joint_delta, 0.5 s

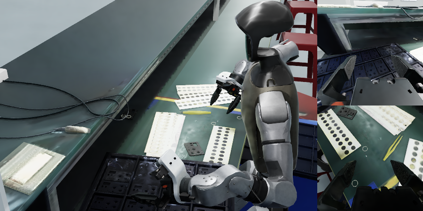R joints 55 -65 -21 6 41 -20 56, 99 -311 41, 48 48 -73, 68 -73 -3, 82. L joints -1 42 42 -18 -27 45 -51, 295 280 152, 88 -36 -31, -37 -93 1, 82. Camera 176 995 764, 10 -87 -49, -99 -12 0

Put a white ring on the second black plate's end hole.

R425582533768434185719501
